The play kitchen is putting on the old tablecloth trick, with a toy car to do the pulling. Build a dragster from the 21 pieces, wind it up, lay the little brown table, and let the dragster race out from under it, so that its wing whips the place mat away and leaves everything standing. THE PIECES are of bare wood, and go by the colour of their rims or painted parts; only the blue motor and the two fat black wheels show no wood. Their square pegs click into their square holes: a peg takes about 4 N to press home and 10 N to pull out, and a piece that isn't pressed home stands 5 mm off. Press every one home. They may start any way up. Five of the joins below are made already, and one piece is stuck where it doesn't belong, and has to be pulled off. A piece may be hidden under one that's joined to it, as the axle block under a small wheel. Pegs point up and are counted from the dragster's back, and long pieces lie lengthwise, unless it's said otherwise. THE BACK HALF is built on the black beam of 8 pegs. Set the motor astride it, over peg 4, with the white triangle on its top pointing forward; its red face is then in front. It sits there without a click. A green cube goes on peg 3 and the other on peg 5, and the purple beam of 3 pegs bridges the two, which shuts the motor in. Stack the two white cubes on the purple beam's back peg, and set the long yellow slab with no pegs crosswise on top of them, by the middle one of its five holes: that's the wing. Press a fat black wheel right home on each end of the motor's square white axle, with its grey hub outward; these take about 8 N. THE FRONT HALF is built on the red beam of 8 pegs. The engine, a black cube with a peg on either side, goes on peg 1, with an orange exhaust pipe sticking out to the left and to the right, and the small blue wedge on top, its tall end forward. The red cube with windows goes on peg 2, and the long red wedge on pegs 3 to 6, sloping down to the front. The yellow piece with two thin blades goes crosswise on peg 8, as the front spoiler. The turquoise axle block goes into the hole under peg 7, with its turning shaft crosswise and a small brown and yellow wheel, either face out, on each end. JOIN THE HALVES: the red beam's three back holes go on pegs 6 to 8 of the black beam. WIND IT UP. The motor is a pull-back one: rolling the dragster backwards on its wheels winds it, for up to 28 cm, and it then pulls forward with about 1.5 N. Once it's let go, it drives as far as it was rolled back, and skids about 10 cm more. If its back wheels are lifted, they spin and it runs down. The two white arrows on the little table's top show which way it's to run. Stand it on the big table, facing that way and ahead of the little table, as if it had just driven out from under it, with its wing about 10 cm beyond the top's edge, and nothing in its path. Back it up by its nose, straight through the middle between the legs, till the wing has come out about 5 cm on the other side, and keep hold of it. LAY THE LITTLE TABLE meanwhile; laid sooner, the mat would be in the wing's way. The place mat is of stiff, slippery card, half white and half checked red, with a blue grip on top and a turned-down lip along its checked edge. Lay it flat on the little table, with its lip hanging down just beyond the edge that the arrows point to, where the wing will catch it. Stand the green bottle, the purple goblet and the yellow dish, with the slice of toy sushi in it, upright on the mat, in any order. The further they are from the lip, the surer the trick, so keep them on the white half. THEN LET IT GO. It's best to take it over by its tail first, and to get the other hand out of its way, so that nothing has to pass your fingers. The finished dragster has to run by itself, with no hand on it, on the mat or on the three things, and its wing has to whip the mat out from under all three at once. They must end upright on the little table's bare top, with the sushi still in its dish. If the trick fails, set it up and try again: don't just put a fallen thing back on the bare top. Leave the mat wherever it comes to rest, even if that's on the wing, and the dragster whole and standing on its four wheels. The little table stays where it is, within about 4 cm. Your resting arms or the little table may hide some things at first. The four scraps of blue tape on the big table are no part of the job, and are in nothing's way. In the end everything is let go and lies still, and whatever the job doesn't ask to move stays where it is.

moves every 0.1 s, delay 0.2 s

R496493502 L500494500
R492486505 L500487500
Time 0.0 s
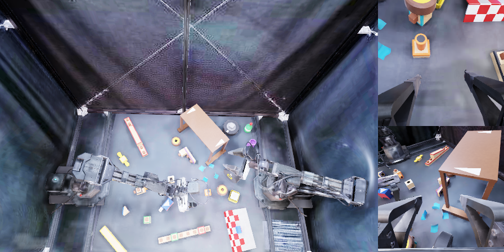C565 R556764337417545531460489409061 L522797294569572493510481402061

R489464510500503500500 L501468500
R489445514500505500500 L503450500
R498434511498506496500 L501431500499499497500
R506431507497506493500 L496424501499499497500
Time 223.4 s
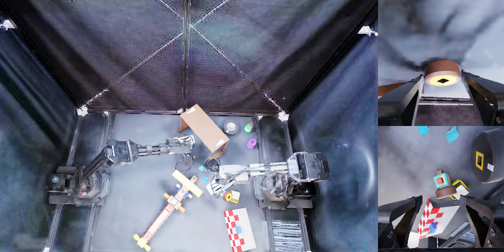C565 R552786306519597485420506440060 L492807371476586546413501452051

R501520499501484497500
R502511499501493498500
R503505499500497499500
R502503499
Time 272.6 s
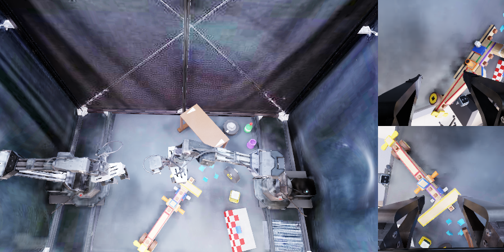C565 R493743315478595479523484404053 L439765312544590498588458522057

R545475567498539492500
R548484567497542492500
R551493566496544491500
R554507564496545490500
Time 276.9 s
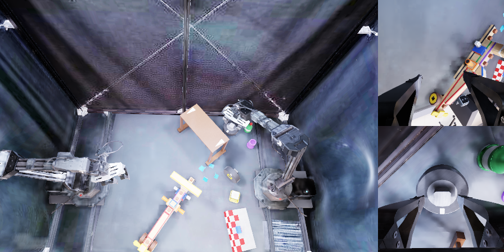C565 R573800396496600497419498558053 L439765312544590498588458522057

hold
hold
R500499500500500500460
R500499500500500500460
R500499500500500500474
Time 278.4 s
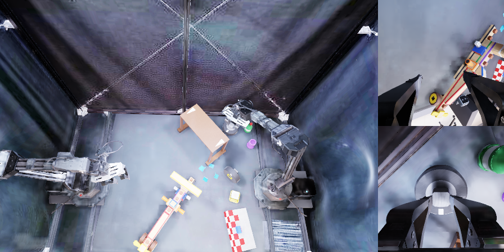C565 R573800395496600497419499558026 L439765312544590498588458522057

R499463497501498500490
R497444491502495501490
R495433484503493501490
R491425478503489502490
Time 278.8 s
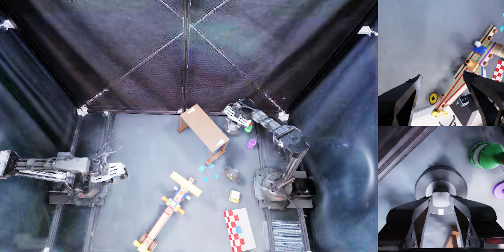C565 R574791393497600494418501557026 L439765312544590498588458522057

R488423474503486502490
R485422473502483501490
R482423471502481501490
R478424471502478501490
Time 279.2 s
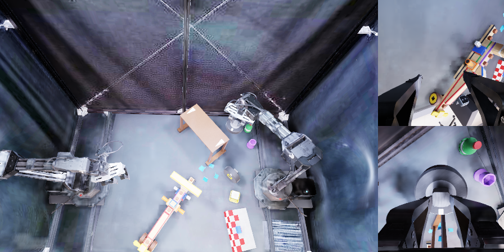C565 R572770386498600495411500546026 L439765312544590498588458522057

R476425471502476502490
R469429470502473502490
R465433468502470502490
R455448466502466501490
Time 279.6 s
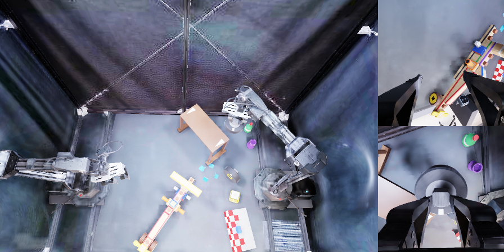C565 R565745376499600495402500520026 L439765312544590498588458522057

R447462465501462501490
R439485466501461501490
R435501467501462501490
R434520470501467501490
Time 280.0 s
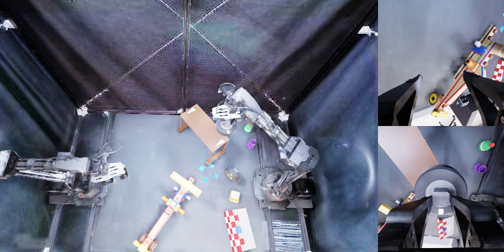C565 R549729365500600495403499477026 L439765312544590498588458522057

R435531471501470501490
R439542476501475501490
R444547480501479502490
R451554491501487502490
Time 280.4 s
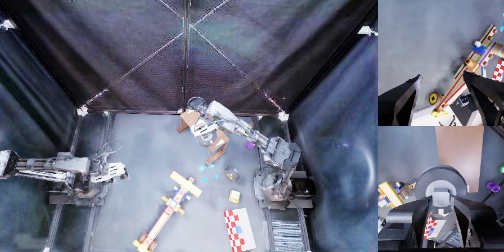C565 R527737354503600495420499439026 L439765312544590498588458522057

R456560500501493502490
R461565508
R464567512
R464568512
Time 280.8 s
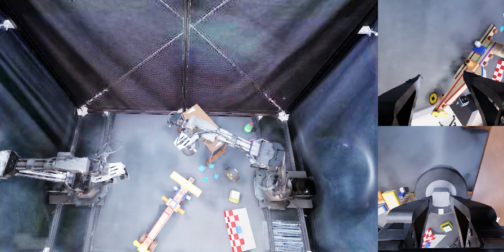C565 R510756351502600496431499428026 L439765312544590498588458522057

R464567512
R467561511
R469554510
R477541507
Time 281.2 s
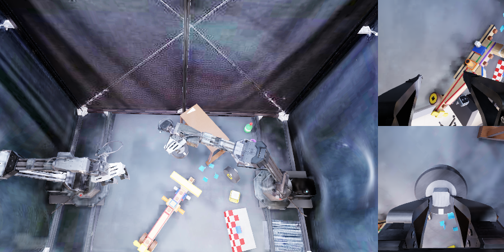C565 R498782356504600496431500427026 L439765312544590498588458522057

R484531504
R490516502501500503490
R493508501
R495502500
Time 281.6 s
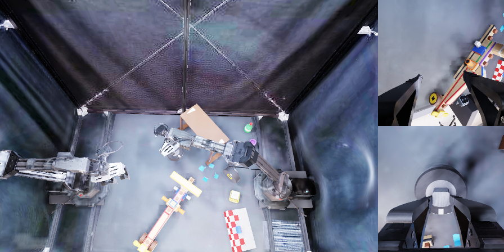C565 R493799358504600496431500427026 L439765312544590498588458522057

R497500499
R497500499
R498500499
R498500499
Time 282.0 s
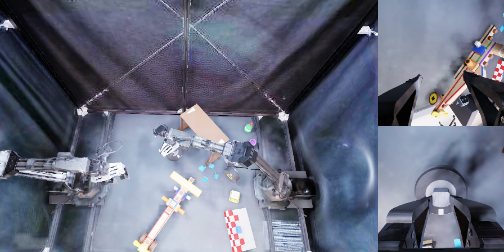C565 R492800358503600496431499427026 L439765312544590498588458522057

R498500499
R498500499
R498500499
R498500499
R498500499
R498500499500500501514
R498500499500500501513
R498498499500500501510
R498496499
R499490499
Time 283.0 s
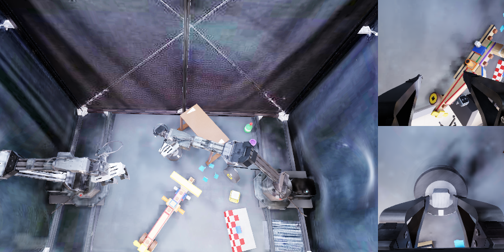C565 R492801358503600496431499427037 L439765312544590498588458522057

R499483499
R503470494500497500506
R505455490500493501506
R509440475501482503500 L502498501501502501493
R513433460501474504500 L503497501502503501493
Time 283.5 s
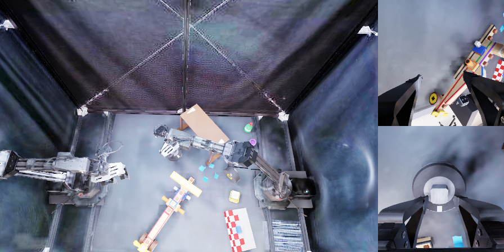C565 R493798357506600496433500426041 L439765312544590498588458522057

R518436446500465504500 L512486506508513503495
R520441439499459503500 L521474511513523505500
R521447436499453503500 L533466518518534509500
R522452435499450503500 L541463523521540511500
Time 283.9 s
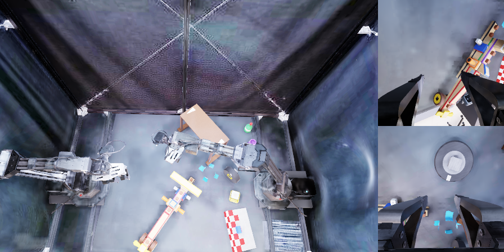C565 R498780344504600497462499407043 L441763312541591499591460509051

R521461433499447504500 L546468527521544513500
R519469433499445504500 L547474529519545514500
R515483434499445504500 L547484532517545515500
R511493436499445504500 L548492534515546516500
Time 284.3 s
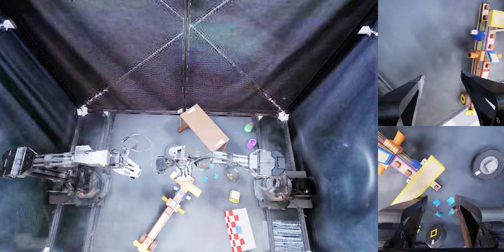C565 R504766321503600498526497404043 L455753317527596505585479452051

R498512448499457503500 L547504537512547516500
R487527460499468503500 L546513538510547517500
R477541477499483501500 L544525540507547517500
R473550489500493500500 L542533540506547517500
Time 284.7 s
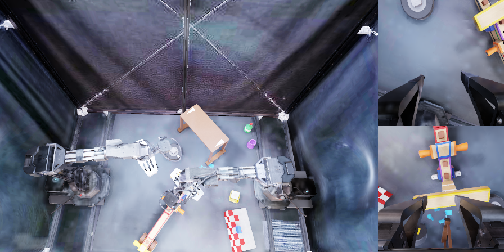C565 R505765299500600498578499438043 L472755327509599511542506409051

R479538496 L537543540503546517500
R486522497 L533548540500545517500
R492508498 L529552539498542516500
R495501498 L525552538497540514500
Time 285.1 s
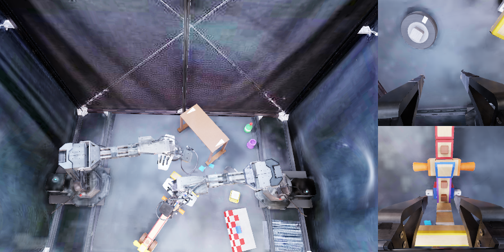C565 R498781295500600498584499446043 L486774341489598516470513405051

R497499498 L517542530497529510500
R497498498 L512531523497520506500
R497499498 L508511514499510501500
R498499499 L505498508500504498500
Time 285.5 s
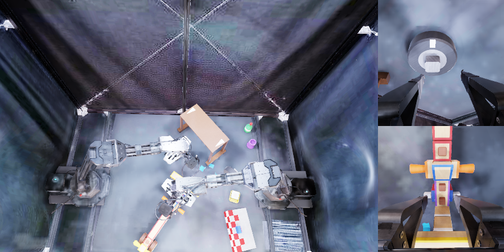C565 R498781295500600498584499446043 L491794351478596518434499425051

L504490505500501497500
L504488504500500496500
L503487504500499496500
L503487503500499497500
